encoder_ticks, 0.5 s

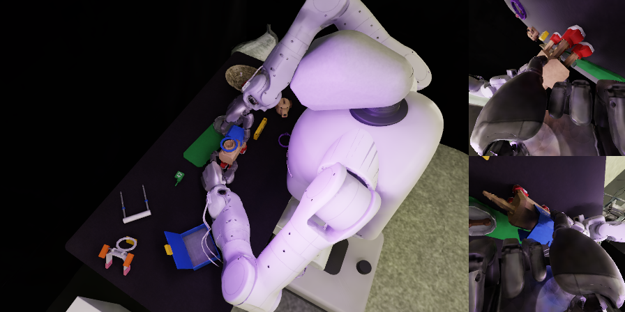R joints 124 -14 -55 107 -40 -14 -23, 387 -12 124, -22 16 -96, -97 -9 21, 65, tips -57 -58 202, -57 -140 202, -26 -77 96, -5 -81 91, 14 -87 80. L joints 32 -54 22 96 -82 -24 12, 380 82 73, 7 -87 -49, 100 8 0, 55, tips -48 64 200, -49 131 199, -22 72 103, -2 75 100, 16 82 87. Camera 62 534 1045, 27 -43 -86, -85 -53 0
3457,1883,1425,3262,1591,1887,1784,65,-57,-58,202,-57,-140,202,-26,-77,96,-5,-81,91,14,-87,80,2409,1430,2300,3135,1112,1775,2189,55,-48,64,200,-49,131,199,-22,72,103,-2,75,100,16,82,87

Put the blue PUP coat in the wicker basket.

3497,1887,1417,3279,1618,1893,1795,47,-57,-58,202,-57,-140,202,-26,-77,96,-5,-81,91,14,-87,80,2409,1430,2300,3135,1112,1775,2190,39,-48,63,200,-48,131,199,-22,72,103,-2,75,100,16,82,87
